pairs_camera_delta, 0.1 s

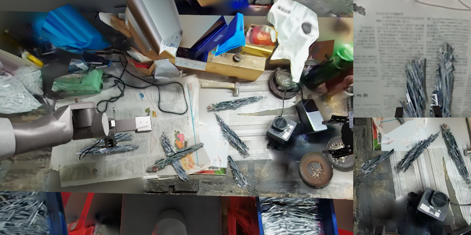R 396 51 677, -49 16 86, 13 -96 25, 70. L -216 65 889, 0 21 98, 14 97 -21, 36. Camera 932, 0 -21 -98

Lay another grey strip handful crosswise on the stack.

R: position x=+0 y=+0 z=+0 rotation rx=+0.0 ry=+0.0 rz=+0.0 | L: position x=-8 y=-1 z=+2 rotation rx=+0.1 ry=+0.1 rz=+0.6 grip=+1
